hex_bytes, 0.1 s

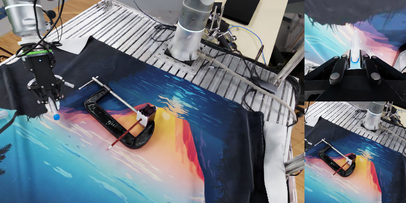R -273 643 426, 24 77 -59, 85 13 52, 15. Camera 695, 10 79 60, 99 -12 0

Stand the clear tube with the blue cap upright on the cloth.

7CF7ED7C58057FB755FFF
